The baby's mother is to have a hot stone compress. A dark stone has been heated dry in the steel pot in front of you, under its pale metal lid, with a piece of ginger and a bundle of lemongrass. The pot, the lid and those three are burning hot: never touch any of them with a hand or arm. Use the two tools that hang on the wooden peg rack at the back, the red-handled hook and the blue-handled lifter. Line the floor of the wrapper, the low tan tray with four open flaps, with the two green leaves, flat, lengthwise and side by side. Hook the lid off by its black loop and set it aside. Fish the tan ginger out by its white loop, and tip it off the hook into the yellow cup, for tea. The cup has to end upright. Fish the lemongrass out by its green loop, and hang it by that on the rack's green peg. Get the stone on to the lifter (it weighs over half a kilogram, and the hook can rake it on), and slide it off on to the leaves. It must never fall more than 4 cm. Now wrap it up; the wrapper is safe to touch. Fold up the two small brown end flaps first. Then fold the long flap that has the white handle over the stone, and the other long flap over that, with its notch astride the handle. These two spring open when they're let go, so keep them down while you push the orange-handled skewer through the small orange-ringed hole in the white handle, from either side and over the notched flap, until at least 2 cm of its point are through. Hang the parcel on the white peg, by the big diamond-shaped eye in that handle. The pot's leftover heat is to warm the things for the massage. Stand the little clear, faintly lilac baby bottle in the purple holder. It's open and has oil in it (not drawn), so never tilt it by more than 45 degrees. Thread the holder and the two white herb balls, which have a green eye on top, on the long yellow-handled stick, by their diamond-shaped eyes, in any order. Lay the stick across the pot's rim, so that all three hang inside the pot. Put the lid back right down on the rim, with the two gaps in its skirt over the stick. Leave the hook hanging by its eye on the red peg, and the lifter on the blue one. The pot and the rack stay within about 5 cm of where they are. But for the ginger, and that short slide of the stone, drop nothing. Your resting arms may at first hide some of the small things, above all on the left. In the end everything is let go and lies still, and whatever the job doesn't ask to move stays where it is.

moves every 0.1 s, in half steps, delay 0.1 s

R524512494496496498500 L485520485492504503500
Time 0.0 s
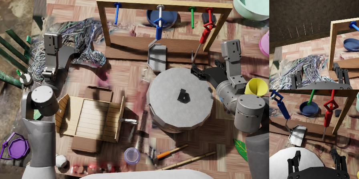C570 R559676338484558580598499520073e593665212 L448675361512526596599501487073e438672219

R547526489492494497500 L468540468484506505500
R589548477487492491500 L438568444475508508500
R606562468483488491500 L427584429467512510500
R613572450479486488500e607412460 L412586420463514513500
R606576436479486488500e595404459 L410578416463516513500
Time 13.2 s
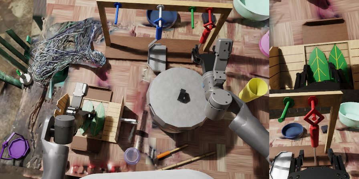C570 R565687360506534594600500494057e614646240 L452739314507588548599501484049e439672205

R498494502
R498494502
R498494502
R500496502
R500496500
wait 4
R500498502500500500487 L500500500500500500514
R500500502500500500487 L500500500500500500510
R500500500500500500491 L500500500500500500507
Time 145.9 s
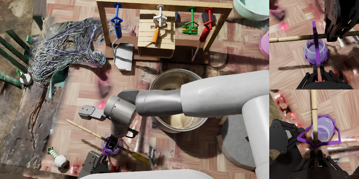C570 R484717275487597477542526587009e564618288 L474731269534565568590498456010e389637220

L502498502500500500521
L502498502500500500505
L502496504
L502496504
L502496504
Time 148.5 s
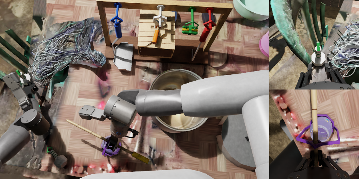C570 R484717275488597477542526587009e564618288 L387726340452548573584500555031e395642234

L497496512
L503494508
L505494508
L502494506
L502494506
L502496504
L500496504
L502496504
L502496504
L500496504
L500496504
L502496504
L502496504
L502496504
L502496504
L500494506502510500500
L498494506502522500500
L487502509500524502500
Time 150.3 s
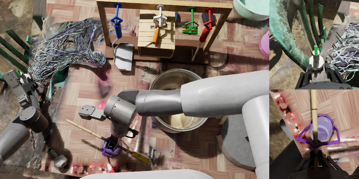C570 R484717275488597477542526587009e564618288 L387725343456547577586499550031e396643235

L483514515498524502500
L482520525498514502500
L476518530
L488516529
L490512523
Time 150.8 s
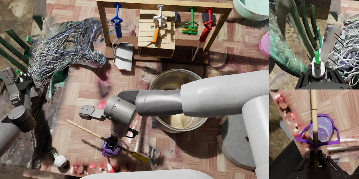C570 R484717275488597477542526587009e564618288 L383729349466547581592500539031e396643236

L493506513
L496500506
L498500502
hold
hold
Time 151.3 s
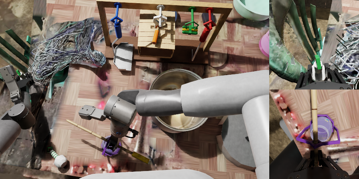C570 R484717275488597477542526587009e564618288 L382730351466547581592500539031e398644238

hold
L502498500502500498469
L502498500502500500469
L500500500500500500480
L498502498498500500483
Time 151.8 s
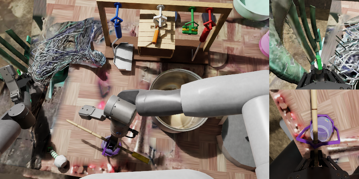C570 R484717275488597477542526587009e564618288 L383730351466546582592499539018e398644238

L500502498500500500483
L500500498500500500483
L500478498
L500454496500504502490
L533458463502526502490
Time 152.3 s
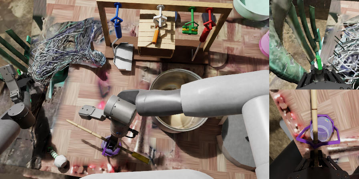C570 R484717275488597477542526587009e564618288 L383727351467547582593500538018e396642236

L569476431502546502490
L590502393498554502490
L594504383498554502490
L597508379496554502490
L598508381496554500490
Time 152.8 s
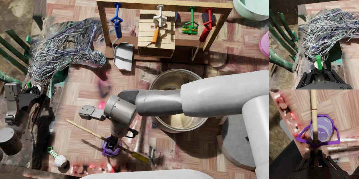C570 R484717275488597477542526587009e564618288 L403721331503544590600501496018e385629224

L598510389496552500490
L597514397494548500490
L586514419496536498490
L574512438498526498490e501504484
L557506460498514498490e501506486
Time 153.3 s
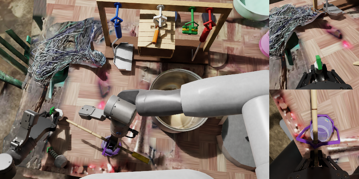C570 R484717275488597477542526587009e564618288 L427724308539546580590501456018e382623219

L542504473
L521500488
L510502493
L500502496
L500502496
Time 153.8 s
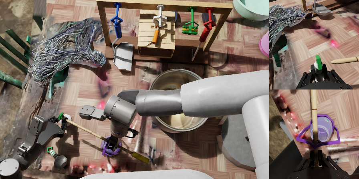C570 R484717275488597477542526587009e564618288 L434724303542546578588500453018e383624218

L500502496
L500502496
L500502496
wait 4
L506502496
L514502493500498502490
L517502491
L521502490
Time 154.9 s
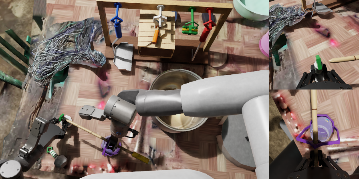C570 R484717275488597477542526587009e564618288 L436724302541547578589501454018e383624217

L523502488
L527502488498498498490
L527502488
L527500488
L541500481
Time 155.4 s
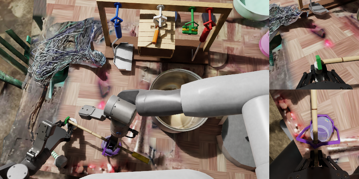C570 R484717275488597477542526587009e564618288 L441725300540547579589500454018e383625217

L556502474
L568502469
L572502467
L574502465
L574502465
